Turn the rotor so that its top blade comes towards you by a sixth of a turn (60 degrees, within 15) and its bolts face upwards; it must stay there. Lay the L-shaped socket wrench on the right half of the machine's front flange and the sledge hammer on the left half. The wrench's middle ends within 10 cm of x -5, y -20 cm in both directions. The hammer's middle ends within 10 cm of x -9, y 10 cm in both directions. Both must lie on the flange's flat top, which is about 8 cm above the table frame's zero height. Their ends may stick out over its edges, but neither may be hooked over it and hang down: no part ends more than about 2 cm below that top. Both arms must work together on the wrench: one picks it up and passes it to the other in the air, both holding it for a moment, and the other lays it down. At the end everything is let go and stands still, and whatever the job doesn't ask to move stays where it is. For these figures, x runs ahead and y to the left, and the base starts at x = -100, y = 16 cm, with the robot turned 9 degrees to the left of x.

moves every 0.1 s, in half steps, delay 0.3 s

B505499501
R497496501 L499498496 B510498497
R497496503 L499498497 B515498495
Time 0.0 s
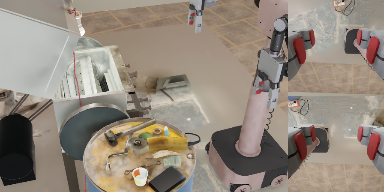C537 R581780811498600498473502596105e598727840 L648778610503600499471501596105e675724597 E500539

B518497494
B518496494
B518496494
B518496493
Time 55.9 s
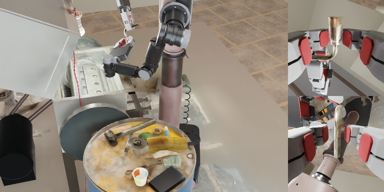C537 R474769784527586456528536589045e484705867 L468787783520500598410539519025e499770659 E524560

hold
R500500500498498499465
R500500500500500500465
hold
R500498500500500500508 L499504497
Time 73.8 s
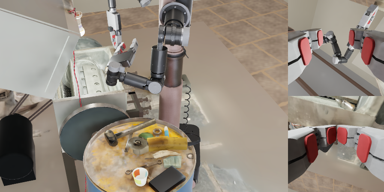C537 R448818806507599485456517588007e486733857 L473771742520499598409538519069e511772631 E524560

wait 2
R500490500500500500509
R500480500500500500509
R496462499502500501524
R493448496501500503525
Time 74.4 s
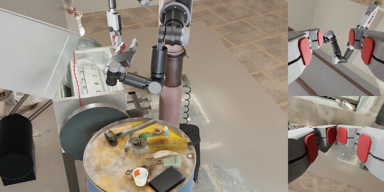C537 R448818806507599485455516588010e486733856 L473771742520499598409538519069e511772631 E524560

R484466491501504504521
R477488488500506506514
R477492488500504506500
R478492489502504507500
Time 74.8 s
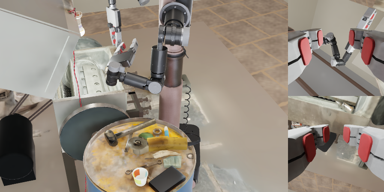C537 R447811806506599486455515588038e485730856 L473771742520499598409538519069e511772631 E524560

R485496493
R484500491501504503515
R478500489503506505515
R477500486502506507500
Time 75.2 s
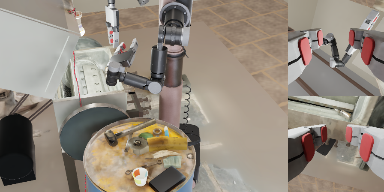C537 R443809803501599486458513590051e484728853 L473771742520499598409538519069e511772631 E524560

R477502488502506507500
R477502488502504507500
R480500489500504506500e503512478
R480500489501504504514e504514476
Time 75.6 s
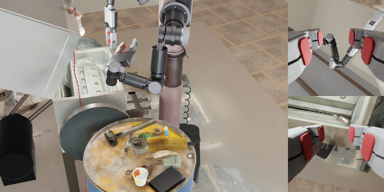C537 R438808800496599488462510592064e484728850 L473771742520499598409538519069e511772631 E524560

R478502484503506505515
R478502484502506507500
R480502489500504506500
R482502492501504504500
